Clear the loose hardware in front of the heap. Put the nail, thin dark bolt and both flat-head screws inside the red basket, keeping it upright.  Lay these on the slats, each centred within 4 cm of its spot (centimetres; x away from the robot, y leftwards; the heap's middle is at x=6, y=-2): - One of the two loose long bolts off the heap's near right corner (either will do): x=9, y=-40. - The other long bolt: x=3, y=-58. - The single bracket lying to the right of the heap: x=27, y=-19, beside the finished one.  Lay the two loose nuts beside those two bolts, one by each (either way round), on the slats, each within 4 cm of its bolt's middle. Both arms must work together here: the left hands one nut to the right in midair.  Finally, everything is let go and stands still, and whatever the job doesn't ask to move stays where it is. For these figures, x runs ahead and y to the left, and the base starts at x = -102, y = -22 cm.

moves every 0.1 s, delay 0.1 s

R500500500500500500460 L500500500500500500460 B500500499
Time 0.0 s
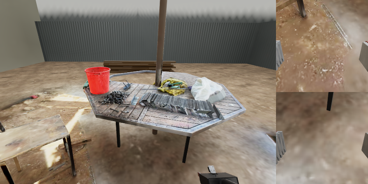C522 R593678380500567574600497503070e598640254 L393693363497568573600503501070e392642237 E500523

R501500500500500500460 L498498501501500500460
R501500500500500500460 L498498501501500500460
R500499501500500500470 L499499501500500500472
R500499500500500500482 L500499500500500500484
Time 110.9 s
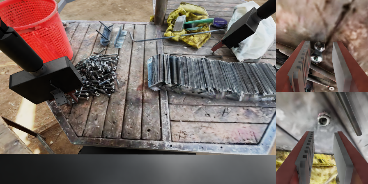C556 R587597373469592524440500420017e626506290 L443602306506600503410507457020e428477254 E500557

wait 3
L501501500
L501501500
L502501498
L503501497
L502500498
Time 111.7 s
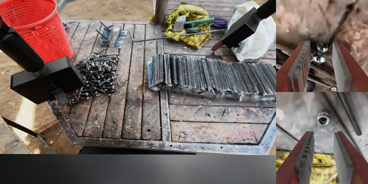C556 R587597373469592523440500420017e626506290 L444602306507600504410508457020e428477254 E500557

L502500498
L503501496
L503501496
L502500497
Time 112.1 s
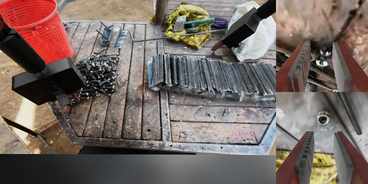C556 R587597373469592524440500420017e626506290 L445602305507600505410508457020e428477253 E500557

L502500497
L502500497
L503500496
L502501497
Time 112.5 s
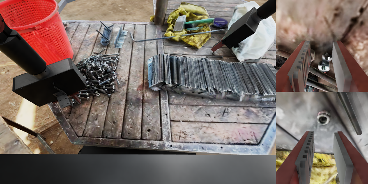C556 R587597373469592524440500420017e626506290 L446602304507600504410508457020e429477252 E500557

L502501498e495499501
L502500497e495499500
L501500498
hold
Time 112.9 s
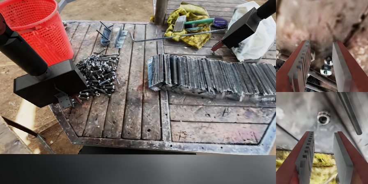C556 R587597373469592524440500420017e626506290 L447602303507600504410508457020e428476252 E500557

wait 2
L501500497
L501500496
L501501496
L502501496
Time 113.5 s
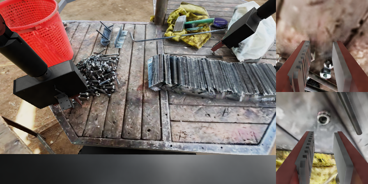C556 R587597373469592524440500420017e626506290 L447602302507600504410508457020e428476251 E500557

L501498498
L500496499
L501495500
L503495501499500502500
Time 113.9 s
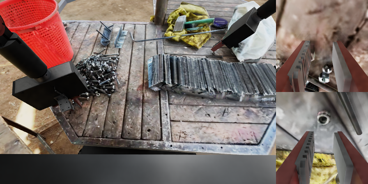C556 R587597373469592524440500420017e626506290 L447601301507600503410507458020e429476250 E500557

L504498501
L504500502499500502500
L504500501
L503500501499500502500
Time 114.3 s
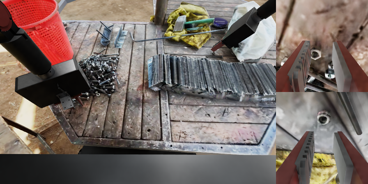C556 R587597373469592524440500420017e626506290 L449600302504600502410504458020e432477250 E500557

L503500501
L504500501499500502500
L503500501
hold
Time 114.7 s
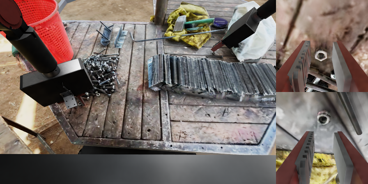C556 R587597373469592524440500420017e626506290 L451600302501600501409501458020e435478250 E500557

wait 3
L500502499
L501504499500498500500
L501504499
L500503499500499500500
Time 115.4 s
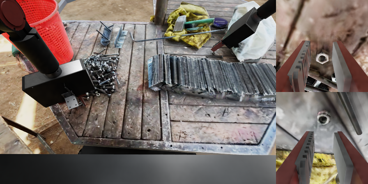C556 R587597373469592524440500420017e626506290 L451601302501600500410501456020e436479251 E500557

L500504500
L500504500
L500503500
hold
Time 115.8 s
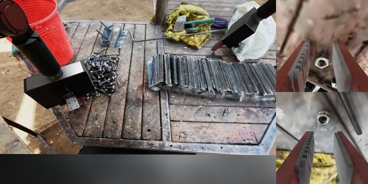C556 R587597373469592524440500420017e626506290 L451603302501600500411501455020e436479251 E500557

hold
hold
hold
L500500500500500500489
L500500500500500500489
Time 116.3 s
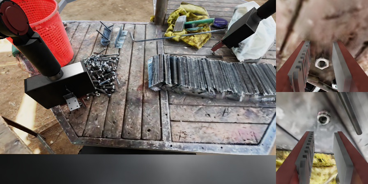C556 R587597373469592524440500420017e626506290 L451603302501600500411501455014e436479252 E500557

L500500500500500500495
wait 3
L500498500
L500496500
L500491500
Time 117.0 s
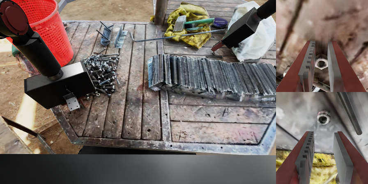C556 R587597373469592524440500420017e626506290 L451602301501600500411501455011e436479251 E500557

L500487500
L500492500
L500498500
hold
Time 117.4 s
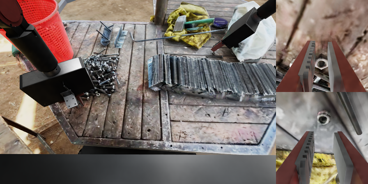C556 R587597373469592524440500420017e626506290 L451599301501600500410501456011e435478249 E500557

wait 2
L506497501500505500500e499500501
L521491504501518501500e493499504
L537483507503531500500e487498509
L547476507504537499500e483498511
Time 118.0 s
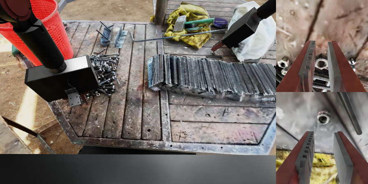C556 R587597373469592524440500420017e626506290 L460595303501600502402501480011e433478251 E500557

L544475506505532499500e484498511
L531481504504521498500e489499507
L512492502502508499500e496500502
L502499500
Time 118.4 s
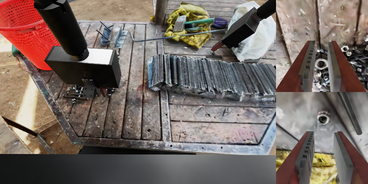C556 R587597373469592524440500420017e626506290 L473587305504600507401503513011e428478254 E500557

hold
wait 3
L504501502501504499500e499501504
L516505507503515498500e495503514
L532509513507528495500e492507526
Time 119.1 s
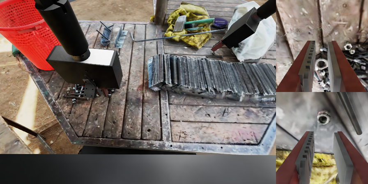C556 R587597373469592523440500420017e626506290 L476588306506599509403503523011e427479258 E500557

L548509514510537491500e488510535
L563503513513542488500e486515541
L572495509515543485500e485519543
L573486506516539482500e485521540
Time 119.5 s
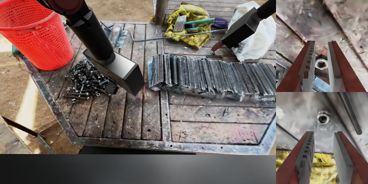C556 R587597373469592524440500420017e626506290 L497589311527595517430507571011e422483270 E500557

L565479503516533482500e486521534
L551477500513524484500e489518526
L529485500508513490500e493511516
L510495500503504497500e498505506
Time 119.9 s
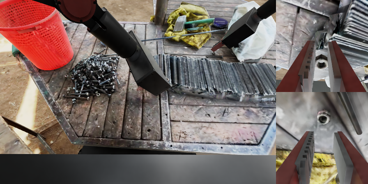C556 R587597373469592524440500420017e626506290 L523580312558580518470500595011e417490283 E500557

hold
hold
hold
hold
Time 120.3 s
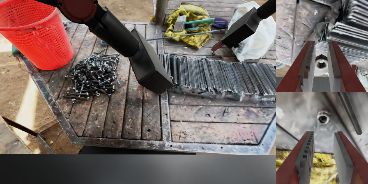C556 R587597373469592524440500420017e626505289 L524580313558579518470499596011e417491285 E500557

R493488495e495490495
R480464484e486472483
R474448476e481461472
R481458479e484469475
R493482491e493487488
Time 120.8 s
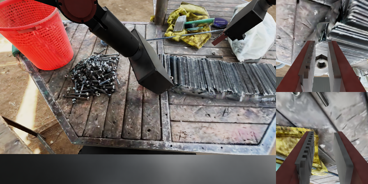C556 R579582366468592524441500420017e621496283 L524580313558579518470499596011e417491285 E500557

R499497498
hold
hold
hold
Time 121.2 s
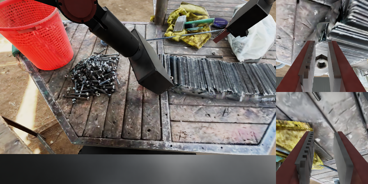C556 R578580364469592524441500420017e620493280 L524580313558579518470499596011e417491285 E500557

R493502495498501502500e501501500
R475506481492505509500e503502501
R455510464484509516500e506505502
R441509449477512521500e508507503
R434502439472514522500e509507503
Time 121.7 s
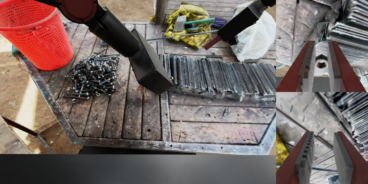C556 R560583350451587508434470431017e622495281 L524580313558579518470499596011e417491285 E500557

R435493434469514521500e510508503
R441486435468512519500e510508503
R452482441470510514500e508508503
R466482454476507510500e507506502
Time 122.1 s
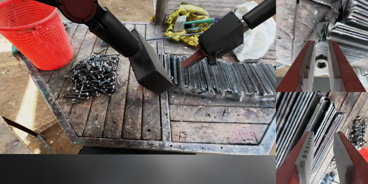C556 R537579325430570486438430465017e625497282 L524580313558579518470499596011e417491285 E500557

R481488474486504506500e504504501
R493496491495501502500e501502501
hold
hold
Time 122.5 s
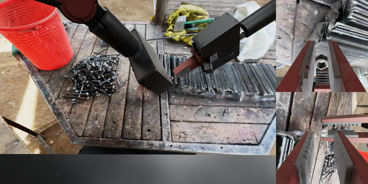C556 R529575315424561478442421481017e627499282 L524580313558579518470499596011e417491285 E500557

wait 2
R498501498
R496502496
R496503497
R496503498
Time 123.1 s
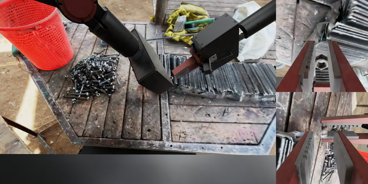C556 R529576315424561478442421482017e627499283 L524580313558579518470499596011e417491285 E500557

R496503498
R497503499
R497503499
R496503499
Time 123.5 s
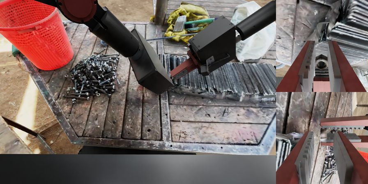C556 R527577314424561478442421482017e626499283 L524580313558579518470499596011e417491285 E500557

R498502499
hold
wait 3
R498501499
R497502499
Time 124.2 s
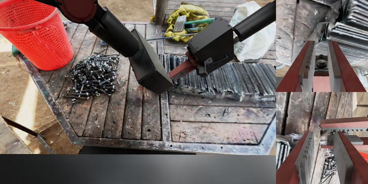C556 R526578314424561478442421482017e625499284 L524580313558579518470499596011e417491285 E500557

R498502499
R499501499500500500488
R499500500500500500488
hold
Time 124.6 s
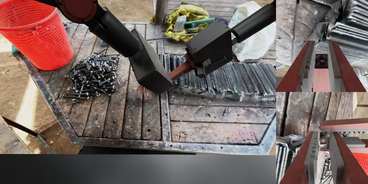C556 R525578314424561478442421482005e625499284 L524580313558579518470500596011e417491285 E500557

hold
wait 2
R500500500500500500507
hold
hold
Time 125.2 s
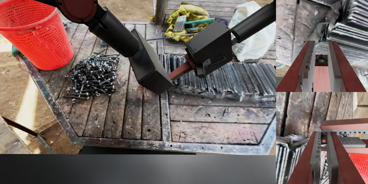C556 R525578314424561478442421481005e625499284 L524580313558579518470500596011e417491285 E500557

hold
L500500500500500500508
L500500500500500500508
hold
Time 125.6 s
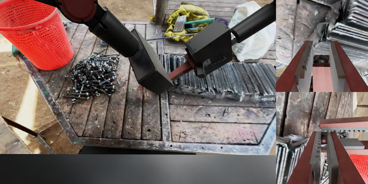C556 R525578314424561478442421482005e625499284 L524580313558579518470500596019e417491285 E500557

hold
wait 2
R501500500 L498500499
R502499501 L496500498
R502498501 L496500499
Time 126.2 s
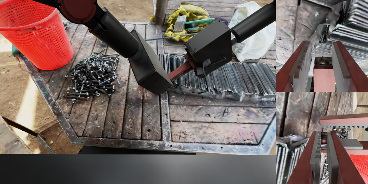C556 R525578313424561478442421482005e625499284 L523580312558580518471500596019e416491284 E500557

R502499500 L497500500
R502498501 L497499499
R502497501 L496498499
R502497500 L496498499
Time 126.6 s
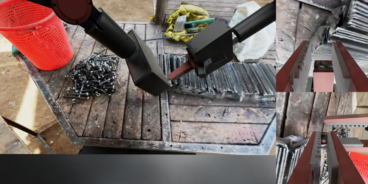C556 R526577313424561477442421481005e625499284 L522580311558580518471500596019e415491284 E500557

R502496501 L497498499
R503496501 L497498499
R503497501 L496498499
R502497501 L496498499
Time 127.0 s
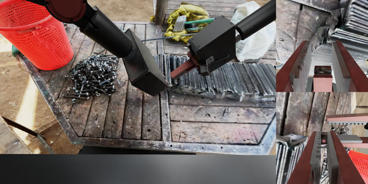C556 R527576314424561477442421481005e626498283 L520579311558579518471500596019e413490284 E500557

R502497500 L497498500
R502498500 L498499500
hold
hold
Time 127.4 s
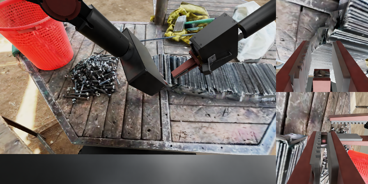C556 R527575314424561477442421481005e626498282 L519579311558579518470500596019e412490283 E500557

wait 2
R501501508499502500500e498501502
R504502528499507498500e494502506
R508504551499512495500e489503510
R513506567499516494500e483504514
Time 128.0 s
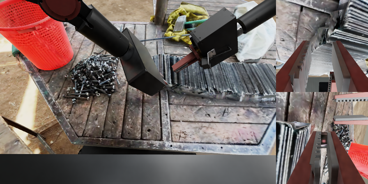C556 R530575326424563485438422489005e623499285 L519579311558579518471500596019e412490283 E500557

R518504575500518493500e481505515
R521503572501518493500e481506514
R521500566502517494500e482506513
R517498551501513496500e485505511
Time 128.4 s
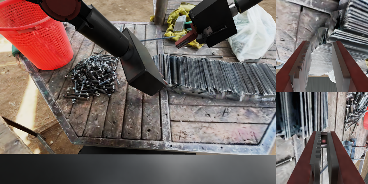C556 R539576357429570506430429507005e617501290 L519579311558579518470500596019e412490283 E500557

R511499530501507498500e490504507
R504500510e496502503
hold
hold
